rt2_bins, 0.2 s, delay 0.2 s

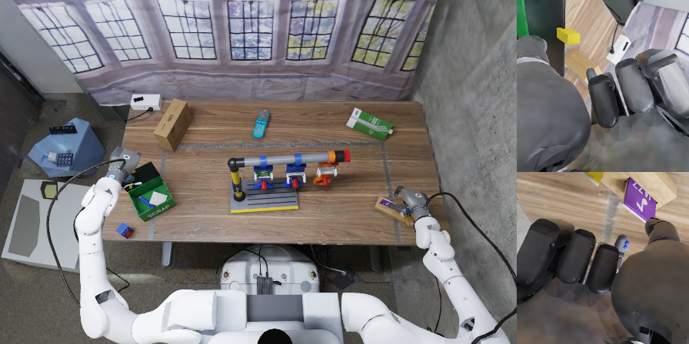R 435 -491 104, 20 17 -96, -81 58 -7, 27, tips -52 -142 238, -50 -179 238, -21 -141 139, -5 -146 136, 10 -155 126. L 513 526 272, 24 41 -88, 97 -7 23, 60, tips -53 128 230, -53 202 230, -19 148 133, 3 148 132, 18 157 122. Camera -38 34 1387, 43 1 -90, -1 -100 -2

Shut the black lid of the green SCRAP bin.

0 128 128 128 128 128 128 183 128 128 128 128 128 128 128 128 128 128 128 128 128 128 128 128 138 129 111 131 148 116 128 129 128 128 127 128 128 128 128 128 128 128 128 128 128
